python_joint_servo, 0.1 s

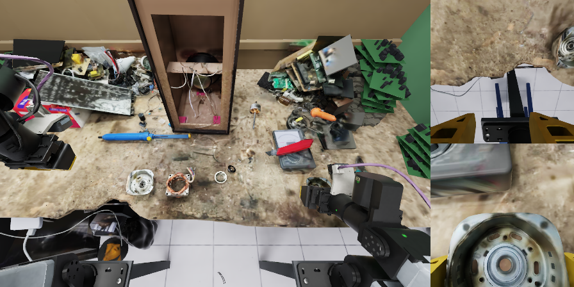R joints -3 44 8 -15 -1 0, 216 -319 30, 64 -1 -77, -4 -100 -2, 75. L joints 11 83 76 -84 0 11, 228 356 181, -1 0 -100, 0 -100 0, 37. Camera 52 -8 556, 53 0 -85, 0 -100 0
right.servo_j([-0.058, 0.760, 0.142, -0.256, -0.024, 0.000])
right.gripper.move(0.075)
left.servo_j([0.198, 1.441, 1.332, -1.470, 0.002, 0.198])
left.gripper.move(0.037)

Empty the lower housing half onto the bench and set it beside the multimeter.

right.servo_j([-0.053, 0.745, 0.115, -0.166, 0.002, -0.005])
right.gripper.move(0.034)
